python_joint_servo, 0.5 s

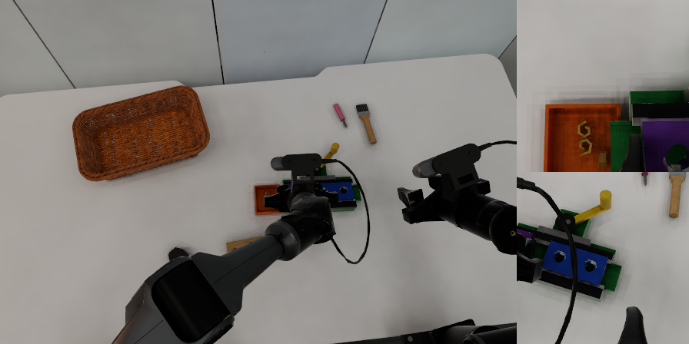R joints -4 69 -25 24 17 -33, 267 -277 207, 60 14 -79, 23 -97 0, 55. L joints -66 140 -96 37 42 -82, 342 -87 55, 50 -5 -86, -9 -100 0, 40. Camera 76 34 846, 38 -6 -92, -14 -99 0
right.servo_j([-0.077, 1.209, -0.429, 0.423, 0.288, -0.584])
right.gripper.move(0.055)
left.servo_j([-1.155, 2.444, -1.675, 0.649, 0.726, -1.432])
left.gripper.move(0.040)

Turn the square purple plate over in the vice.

right.gripper.move(0.056)
left.servo_j([-1.158, 2.450, -1.663, 0.647, 0.707, -1.452])
left.gripper.move(0.000)
